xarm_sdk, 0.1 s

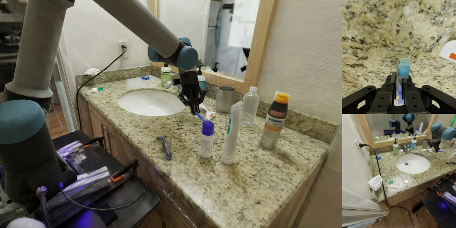R 490 -276 56, -34 -42 -84, 77 -64 1, 7. Camera -158 -519 379, 78 43 -45, 49 -87 1
arm.set_servo_cartesian([489.8, -275.6, 55.7, 179.4, 32.4, 49.6])
arm.set_gripper_position(66)

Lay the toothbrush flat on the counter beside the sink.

arm.set_servo_cartesian([489.3, -275.0, 53.4, 179.7, 32.5, 49.8])
arm.set_gripper_position(5)
